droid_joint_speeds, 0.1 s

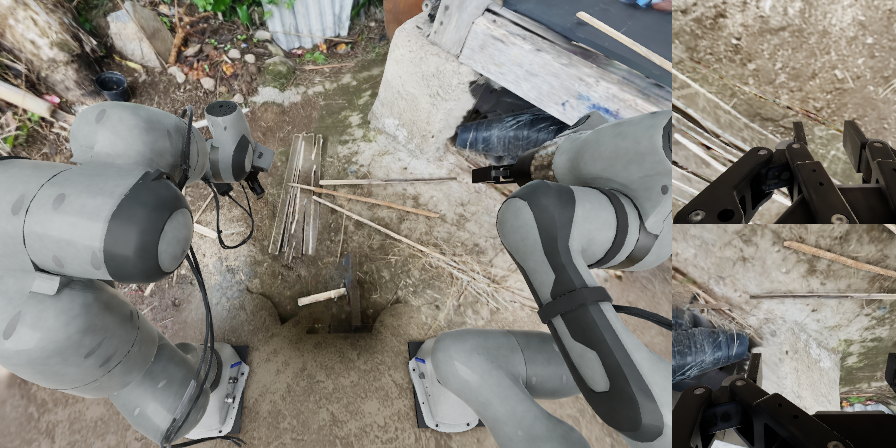R joints -3 -64 -6 -162 -3 126 -6, 349 -357 394, 49 0 -87, -1 100 -1, 88. L joints -39 14 29 -134 -10 145 57, 512 227 93, 0 1 -100, 85 53 1, 33. Camera -6 -5 903, 44 -2 -90, -2 -100 2

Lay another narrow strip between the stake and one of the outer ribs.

[0.00, 0.00, 0.00, 0.00, 0.00, 0.00, 0.00, 0.00, 0.26, 0.07, 0.29, 0.04, -0.15, -0.02, -0.37, 0.63]
